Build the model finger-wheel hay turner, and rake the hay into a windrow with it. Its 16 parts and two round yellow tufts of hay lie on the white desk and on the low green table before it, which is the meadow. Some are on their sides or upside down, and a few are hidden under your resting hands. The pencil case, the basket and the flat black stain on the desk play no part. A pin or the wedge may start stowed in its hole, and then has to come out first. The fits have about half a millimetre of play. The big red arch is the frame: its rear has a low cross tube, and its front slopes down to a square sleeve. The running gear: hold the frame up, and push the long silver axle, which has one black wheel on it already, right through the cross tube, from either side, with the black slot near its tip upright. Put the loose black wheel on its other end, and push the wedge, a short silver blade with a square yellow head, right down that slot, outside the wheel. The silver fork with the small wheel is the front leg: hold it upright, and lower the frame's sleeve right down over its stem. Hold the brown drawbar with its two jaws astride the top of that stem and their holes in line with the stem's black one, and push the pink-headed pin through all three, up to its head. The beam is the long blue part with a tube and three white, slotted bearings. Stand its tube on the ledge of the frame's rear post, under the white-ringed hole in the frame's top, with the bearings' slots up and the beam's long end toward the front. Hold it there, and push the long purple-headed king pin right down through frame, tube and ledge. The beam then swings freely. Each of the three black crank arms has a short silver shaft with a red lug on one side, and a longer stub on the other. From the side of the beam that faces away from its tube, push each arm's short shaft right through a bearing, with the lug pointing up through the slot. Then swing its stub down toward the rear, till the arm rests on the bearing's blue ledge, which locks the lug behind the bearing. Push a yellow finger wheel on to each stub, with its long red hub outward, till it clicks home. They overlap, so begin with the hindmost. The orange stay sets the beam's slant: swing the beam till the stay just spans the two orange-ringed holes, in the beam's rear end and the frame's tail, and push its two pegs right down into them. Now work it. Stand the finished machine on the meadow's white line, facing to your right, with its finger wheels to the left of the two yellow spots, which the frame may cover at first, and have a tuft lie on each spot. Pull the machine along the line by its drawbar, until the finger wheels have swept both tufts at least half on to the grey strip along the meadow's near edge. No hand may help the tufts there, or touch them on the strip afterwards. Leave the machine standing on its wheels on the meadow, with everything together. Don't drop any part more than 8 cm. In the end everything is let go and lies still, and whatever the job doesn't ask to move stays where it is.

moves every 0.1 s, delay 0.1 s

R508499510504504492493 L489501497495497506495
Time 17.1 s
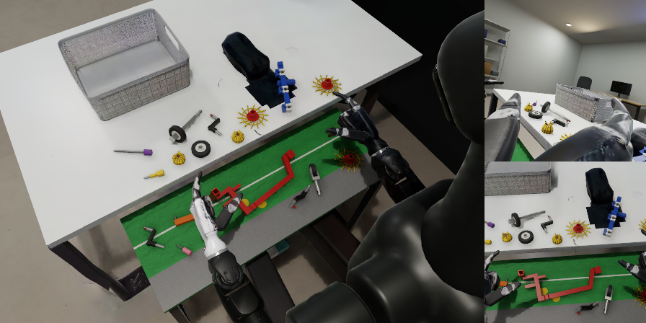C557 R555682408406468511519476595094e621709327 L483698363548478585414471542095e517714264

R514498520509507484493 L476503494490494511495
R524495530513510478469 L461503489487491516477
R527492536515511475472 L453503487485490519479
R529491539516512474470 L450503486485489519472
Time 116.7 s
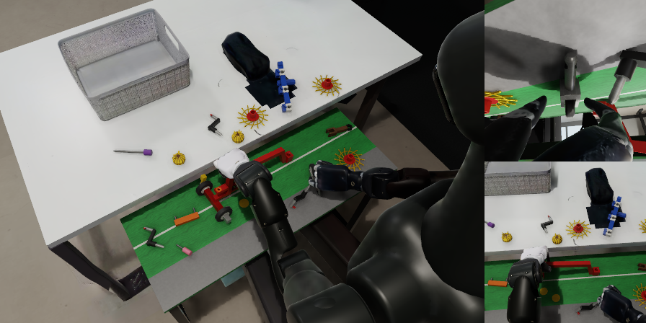C557 R556745395482575564402495480043e643694359 L497727391527594520444499583016e524705308

L480496478503504495490
L478495479504502494490
L478493481504500492490
L482492485505500491490
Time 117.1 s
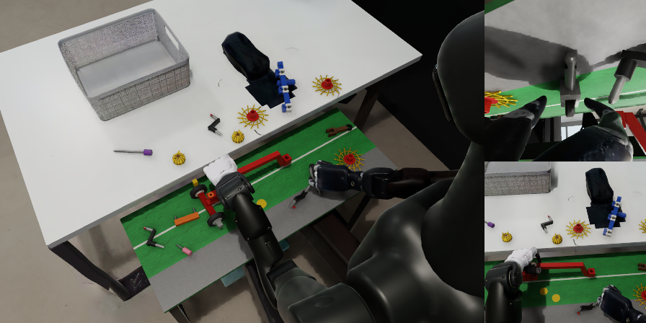C557 R556745395482575564402495480043e643694359 L491724385536590524448498585016e519707304

L482492487505500491490e478503487
L483493488505499490490e477502487
L482494488504499491490
L487497492502499495490
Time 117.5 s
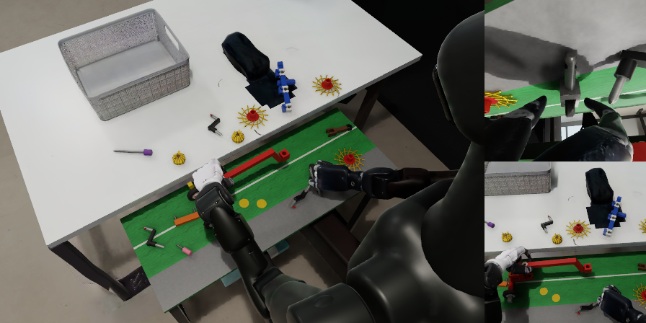C557 R556745395482575564402495480043e643694359 L486720381548582530449498586016e512708300

L490498493502499496490
L492496494503500494490
L492497494503500494490e487500491
L492498494502500496490e486500490
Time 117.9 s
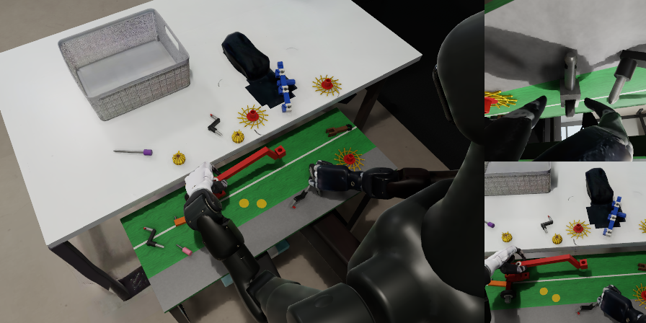C557 R556745395482575564402495480044e643694359 L482718379555576535448499586016e508708297

L492499494501500497490
L493499495502500496490
L493498496502499496490
L494499496501499497490
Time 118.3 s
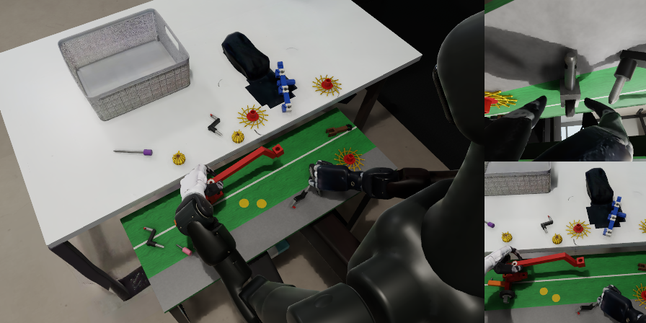C557 R556745395482575564402495480044e643694359 L480717377558573536448499586016e504708295

L497500497e492500493
L499501498e493500494
L499501499
hold
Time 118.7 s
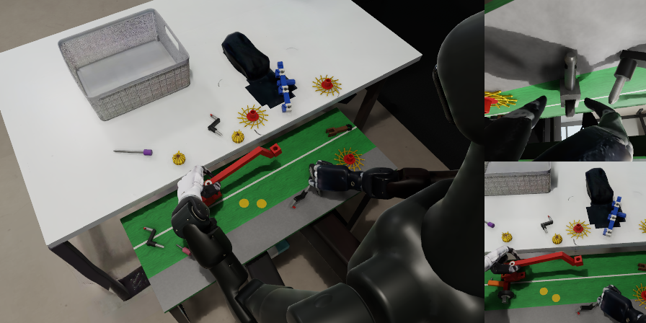C557 R556745395482575564402495480044e643694359 L479717376559571537448499585016e502708294

hold
hold
R499504504
R497508507
R498507506
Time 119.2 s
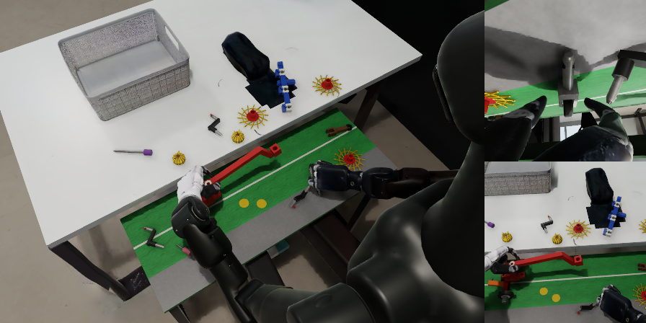C557 R555745395482575564402494479044e642694359 L479717377559571537448499585016e502708293

R497505505
R496505505
R497506506
R497504504500501499500
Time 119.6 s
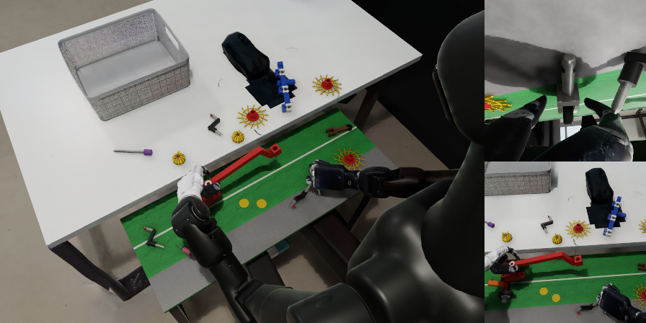C557 R554748397482575564402494479044e640694360 L479717377559571537448499585016e502708293

R498504504
R498505504
R499506505
R499504504
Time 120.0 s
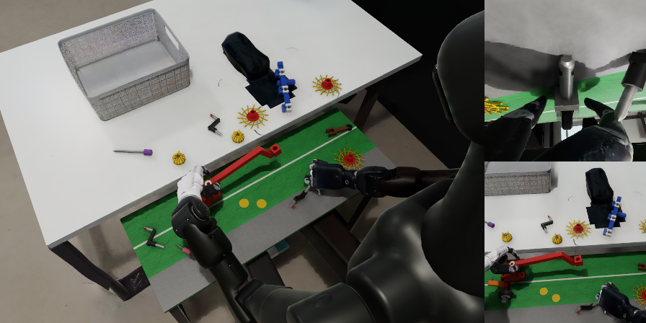C557 R553750399483575564402495480044e639695360 L479717377559571537448499585016e502708293

R499502502500500500460
R499501501500500500460
R500501500500500500481
R500500500500500500481
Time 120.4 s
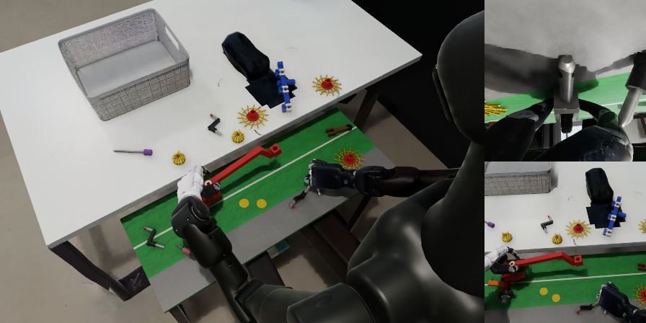C557 R553750399483575564402495480024e638695360 L479717377559571537448499585016e502708293

R501500500500500500481
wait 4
R500493500
R500485500
R500481500
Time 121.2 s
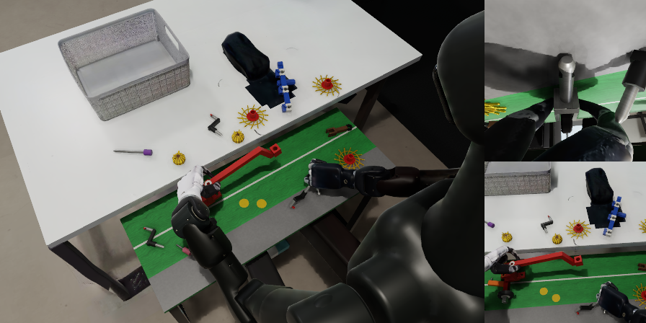C557 R552749399482575564402494480024e638694360 L479717377559571537448499585016e502708293

R501480503
R501487504
R501494503
R502499502
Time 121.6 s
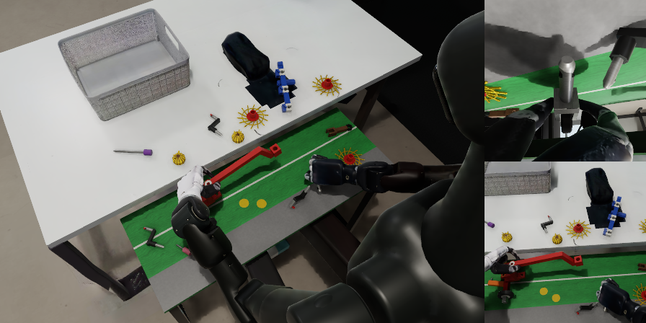C557 R552743399482575564402494479024e640693362 L479717377559571537448499585016e502708293

hold
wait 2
R503489496493505503490
R505479490485510506490
R504478490481513509490
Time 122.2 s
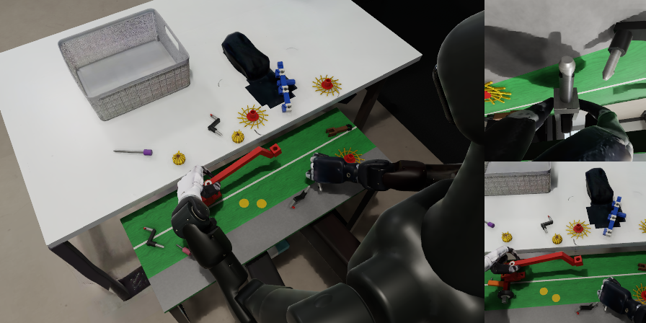C557 R553740398483579559402490485024e641693362 L479717377559571537448499585016e502708293

R504482493478514509490
R502489496477515509490
R499490500477515510490
R496494502477516510490
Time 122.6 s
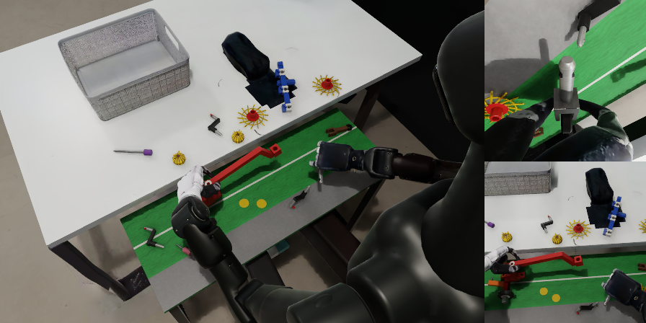C557 R554733397482592535404476512024e642693360 L479717377559571537448499585016e502708293

R493496503477516510490
R490499504476515510490
R490501506476516510490
R487502507477516510490
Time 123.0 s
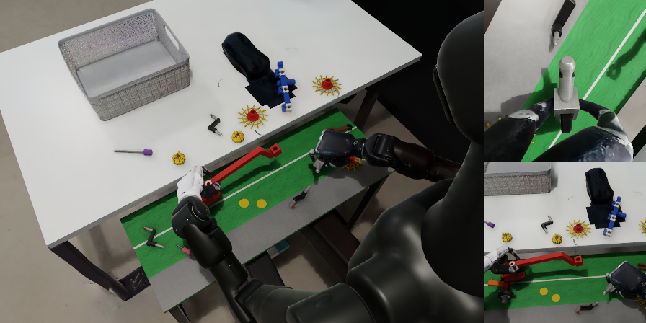C557 R553731400473596507414473543024e639695359 L479717377559571537448499585016e502708293

R484503508477516511490
R479506508476515511490
R477508509476516510490
R469511510476516511490
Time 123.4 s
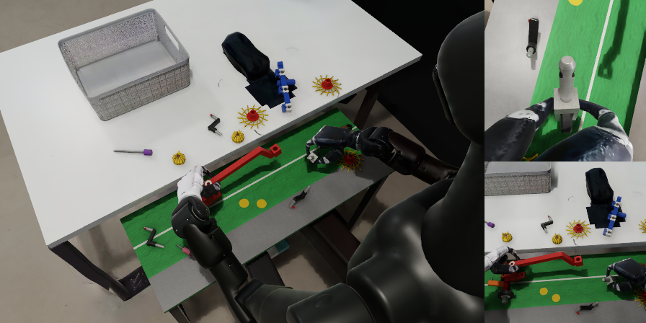C557 R548732404458590484431480570024e631698358 L479717377559571537448499585016e502708293

R462514510476515511490
R458515505480512509490
R455512502486508507490
R460505494493504505490
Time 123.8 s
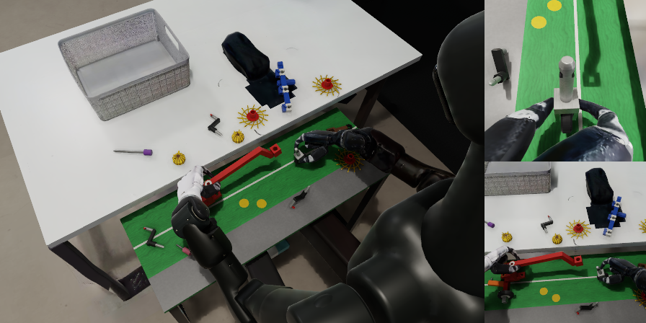C557 R538739409444577469449497586024e617699358 L479717377559571537448499585016e502708293

R466498488497501503490e470502491
R475497487e478503489
R479499486
R486500490
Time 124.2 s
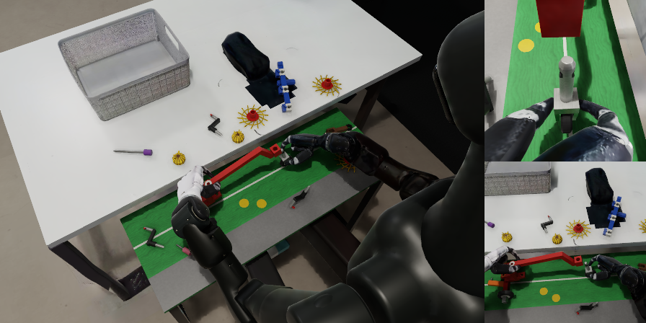C557 R528739407440573468452498587024e607699357 L479717377559571537448499585016e502708293

R494500495
R498500498
hold
R499502499
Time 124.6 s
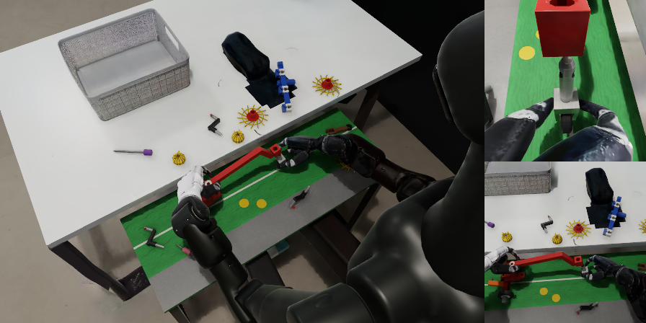C557 R525739405440573467451499587024e606700356 L479717377559571537448499585016e502708293

R499502499
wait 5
R497500498501499502490
R495500496501499505490
R496501496500499504490
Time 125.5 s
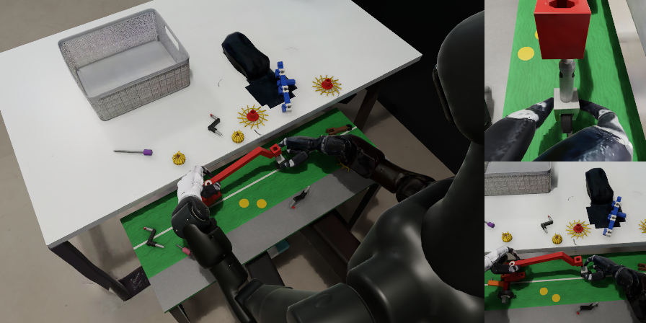C557 R524739405439572468451497587024e605700355 L479717377559571537448499585016e502708293

R499501497
R500498499
R500495499
R499493499
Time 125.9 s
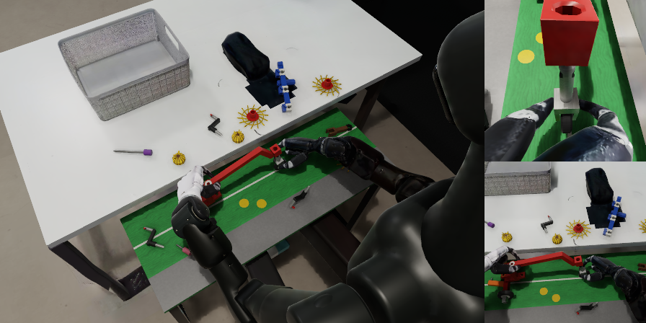C557 R523739404437571467450496587024e605700355 L479717377559571537448499585016e502708293

R499492499
R499493499e495502494
R499493499e494502493
R497495497
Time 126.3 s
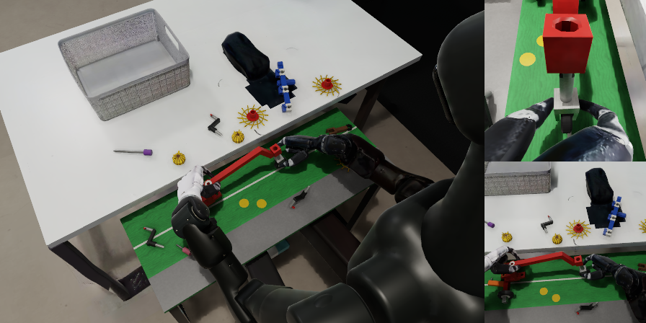C557 R524737404438571467451497587024e604700354 L479717377560571537448499585016e502708293

R498497497
hold
hold
hold
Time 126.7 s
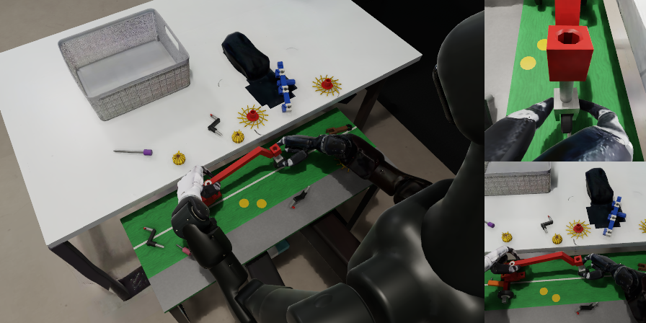C557 R523735403437570467450496587024e604701353 L479717377560571537448499585016e502708293

hold
R499503499498501503490 L502502501499500502490
R499506499496503505490 L503503502498500503490
R502509500496503502490 L504503502498500504490
R505509501 L505503503498500504490
R502508503500500503490 L505503503498500504490
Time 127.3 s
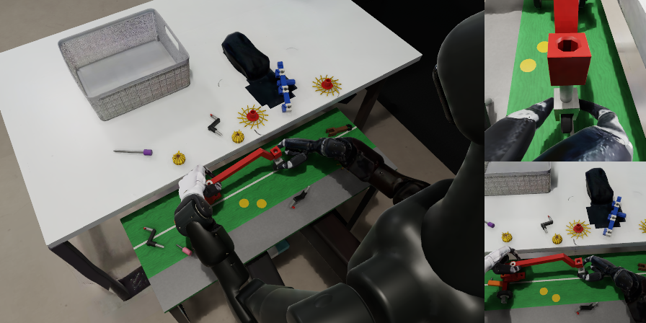C557 R523738403434567466453498588024e603701352 L479718377556575535448499585016e503708294

R500508504501500507490 L505503503497500504490
R501508501497500505490 L506503504497500504490
R502507499492500503490 L506503504498500504490
R501502501496500502490 L505503503498500503490
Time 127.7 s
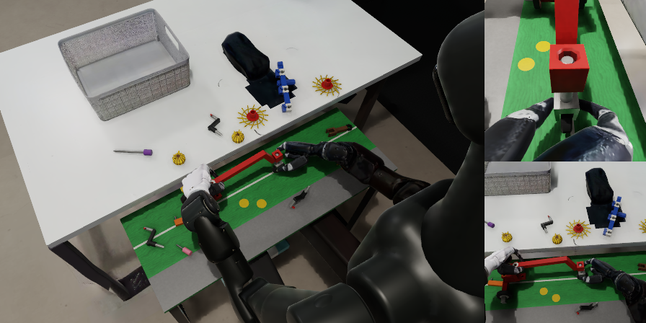C557 R523741403430561464453498588024e603701352 L481720378551580532448499586016e504708294

R501500504502500501490 L505503503498500503490
R500499503501500505490 L505503504498499504490
R499499501498500509490 L506504504497500504490
R500501500496500505490 L505505504497500504490
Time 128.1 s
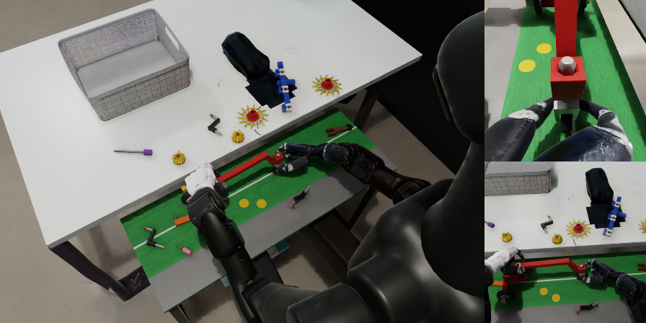C557 R523741403426556462453497588024e603701353 L483721379546583530448498585016e505708295

R503504501495500499490 L504504504498500504490
R502503502497500501490 L505504504498500504490
R500504503500500505490 L505505503497500504490e512500507
R499502502501500504490 L503503503498500503490e510500506
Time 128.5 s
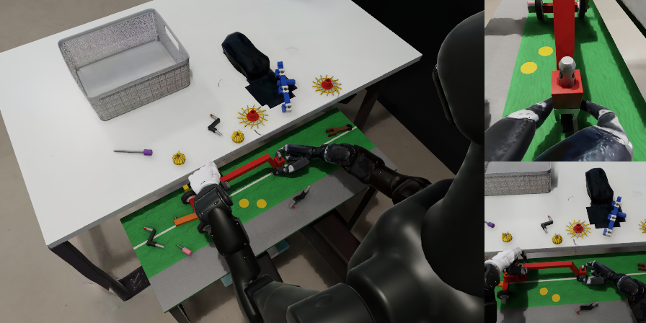C557 R523743402425552460453500588024e603700354 L484722380541587527448498586016e507708296

R500500503 L502502502
R500499502
R500499502
R500499502
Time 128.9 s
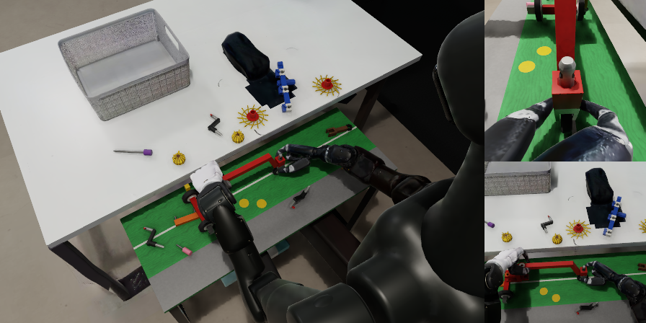C557 R524743403423550460453499588024e602700355 L485722380540588526448498585016e509708298

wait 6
R500500500500500501518
R500500500500500500518
R500500500500500500514
R501500500499500500505
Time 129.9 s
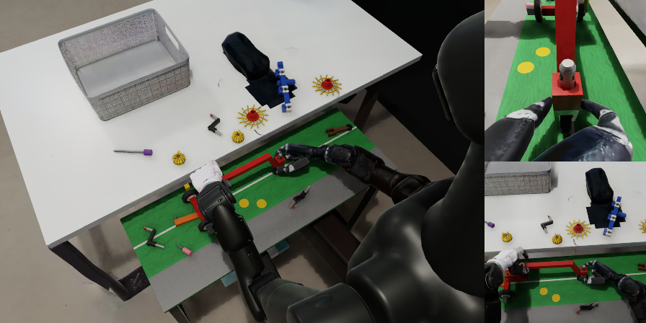C557 R523743404423550461453497588030e602699355 L484722381540588526448498585016e509708298

R502502499
R501502499
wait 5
L500501499500500500519
L500501499500500500519
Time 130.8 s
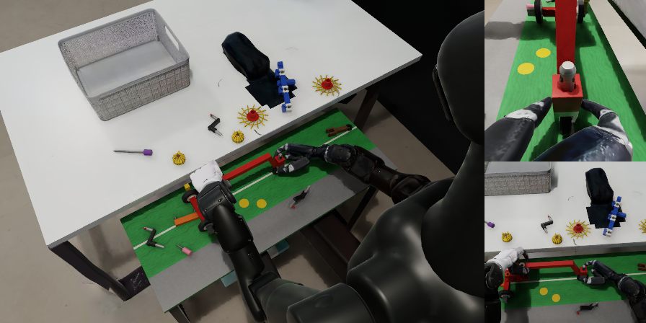C557 R523743403423550460453498588031e602699355 L484722381540588526448498585016e509708298

L500501499500500499511
L500494502
L500494502
L500495502
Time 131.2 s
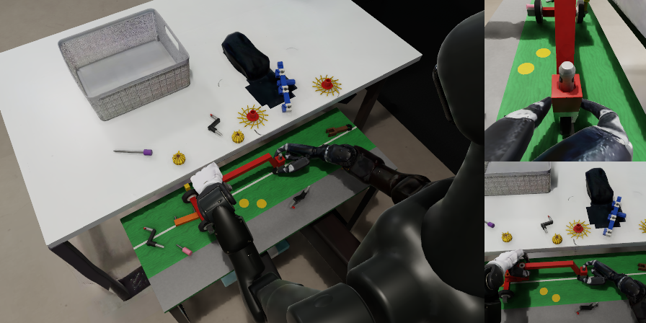C557 R523743403423550460453498588031e602699355 L485724380541588525448500585024e509708297

L500496502
L500498501
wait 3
R506496503 L494489497
R512492506 L490478494
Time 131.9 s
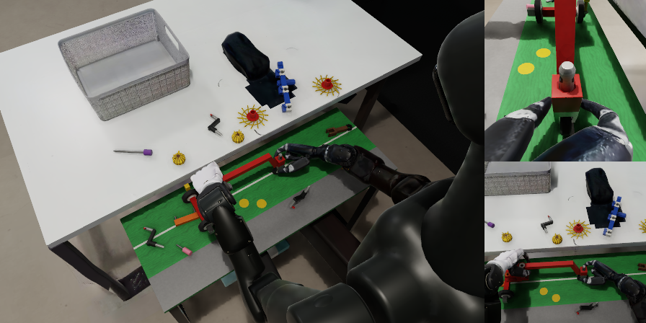C557 R523743403423549460453498588031e603699355 L485723379541588525449500586025e508708297

R517489509 L482467486501504511500
R521491510 L479463478501509520500
R529492505502501497500 L481473472500513525505
R537492500503501495500 L484483471500514527505
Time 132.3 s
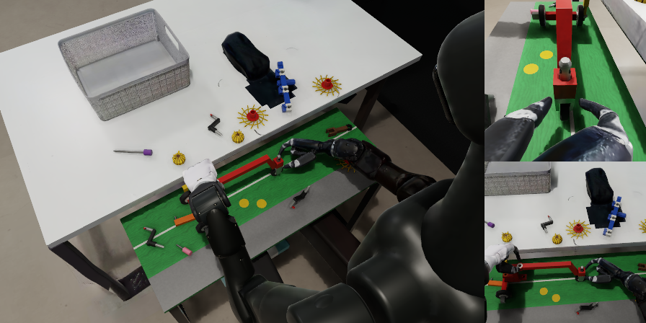C557 R528738405423549459452498588031e608700355 L479711373528593523456491590025e501707294

R553491500505502491500e549507488 L488494469499514527507
R567491502506502488500e558503490 L490499468499514527506e468496450
R576492512507503485500 L491505468499514527507e467492444
R577495520508504484500 L490509466498515528506
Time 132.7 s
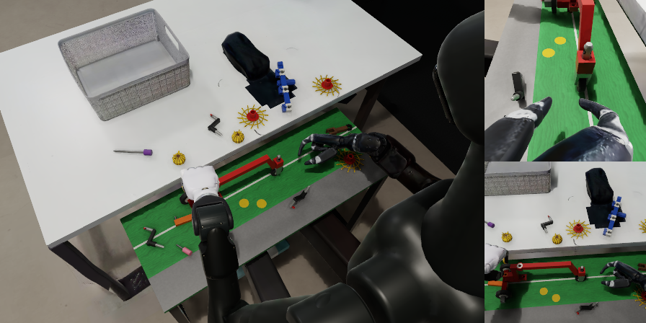C557 R546733405429560463453498588031e622702352 L475707363496597522481478596029e491706280

R572497529509504482500 L491515467497515527506
R569499535509504481500 L493518469498514527506
R562501544509505481500 L492523469498514526506e482480443
R557502550509506481500 L494527469497515525505e480475443
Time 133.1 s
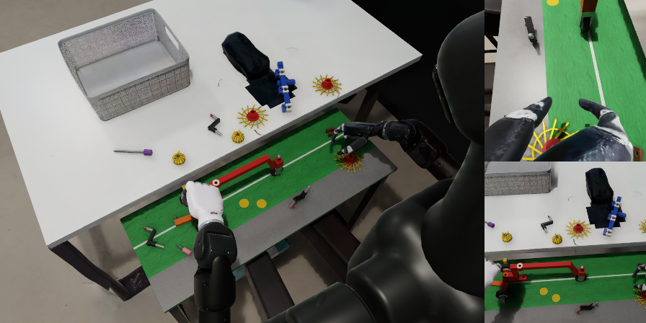C557 R574733417445580475457499591031e638697356 L471711352460587528514475596034e483702258

R545506557509506482500 L489533468496514527500
R535510562509506483500 L489538470496514526500
R517512560507505487500 L489549473496514524500e499485467
R502512557506504490500 L485556475497513524500e501490477
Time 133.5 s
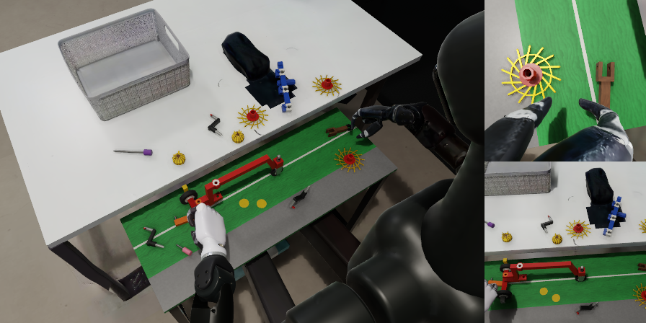C557 R589739436463592486465500594031e639690365 L466720344438569537538485591035e480696243

R490513539504502495500 L483558481496511520500
R482512522 L485557487496508515500
R485507509 L484542497498504509500
R491502502 L485530505499502503500
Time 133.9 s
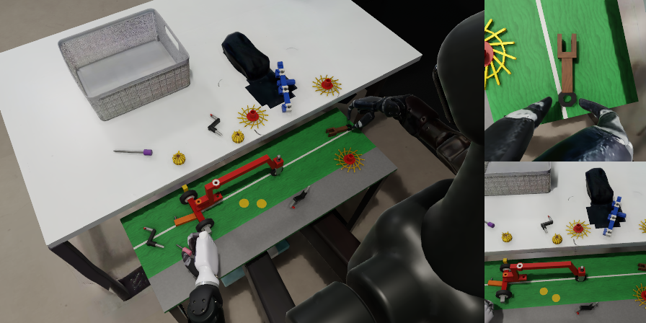C557 R589745449469595491468499595031e629685375 L460741337428553545553500585035e481695239

R495499501 L490512508
R497499501 L496502505
R498499501 L501499502e504503501
L502499502e504503500
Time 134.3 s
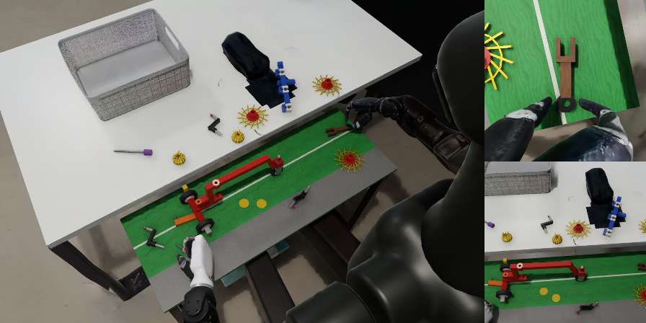C557 R588745449469594490468499595031e628685376 L456746339427551545553502585035e481696243

hold
hold
hold
hold
hold
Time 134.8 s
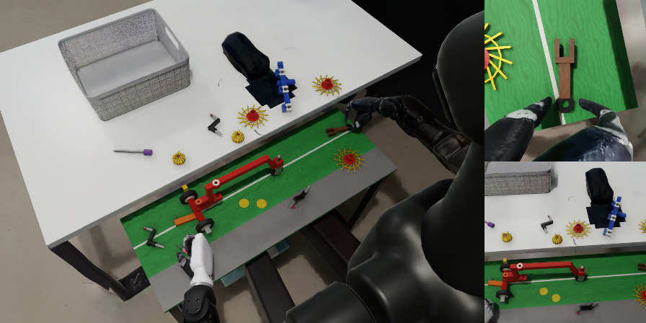C557 R587745449469595491468499595031e627685376 L456745339427551546554501584035e482697243

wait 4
L509504495
L516506491
L517507490
L506509496
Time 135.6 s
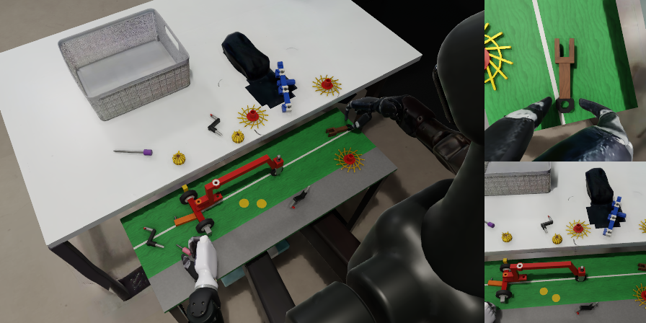C557 R587745449469595491467498595031e627685376 L461747337427551546555501584035e485698242

L496509501e510508505
L493509503e510509507
L494505503
L495505503
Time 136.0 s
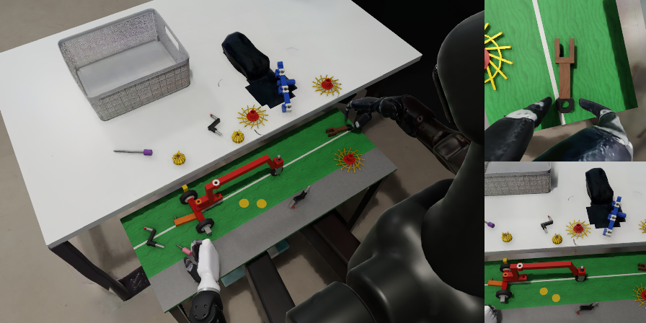C557 R587745449469595491467498595031e627685376 L460750337428551546554501584035e488700242

L493503505
L493502505
L492502505
L494502503e506505505
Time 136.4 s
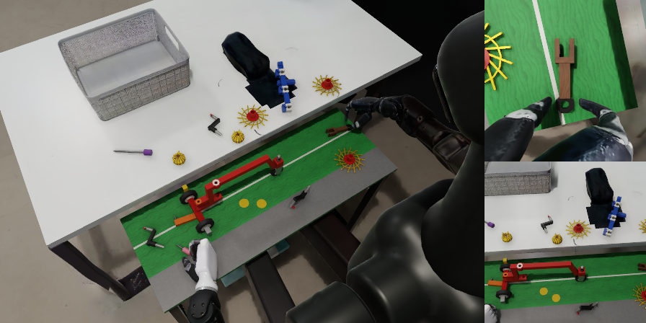C557 R587745449469595491467498595031e627685376 L458752338428551546555502584035e488701244

L497501502500499500482e507505503
L499501500500499500482
L499500500500499500472
L498499500500499500481
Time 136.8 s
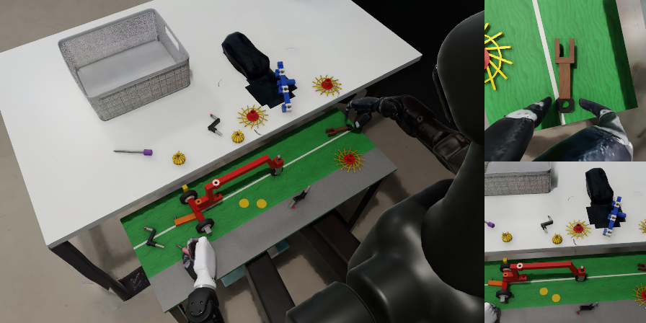C557 R587745449469595491467498595031e627685376 L457752340427551546554501584013e489702246

L499499500500500500491
L499500500500500500491
L499500500500499500491
hold
hold
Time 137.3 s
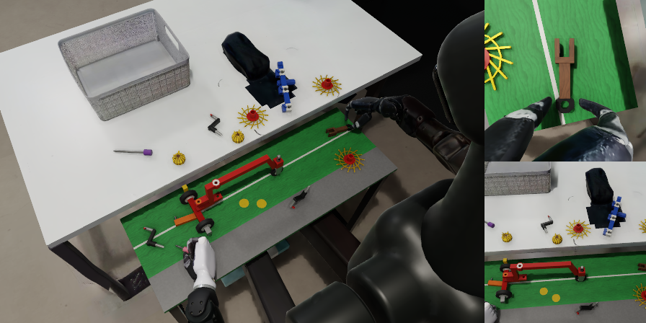C557 R587745449469595491467498595031e627685376 L457752340427551546554501584013e489702246

hold
hold
L500493500
L500485500
L500480500
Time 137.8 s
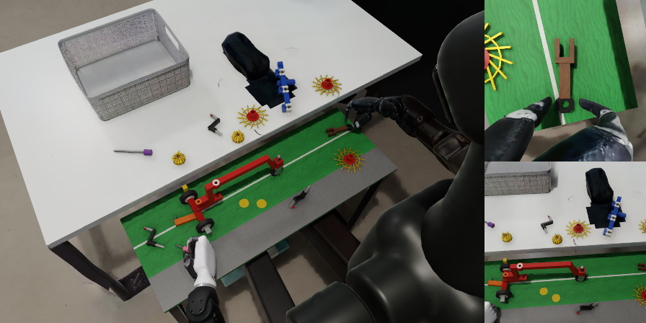C557 R587745449469595491467498595032e627685376 L458750340427551546553501584013e489702245

L498480498
L499488498
L500496498
L500501498
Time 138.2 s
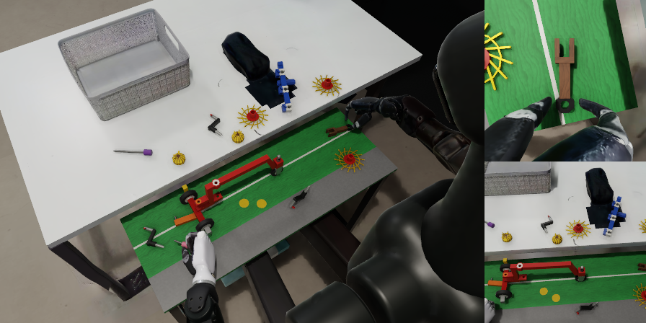C557 R587745449469595491467498595032e627685376 L457744340427550546554501584013e487700243

L500501498
hold
hold
hold
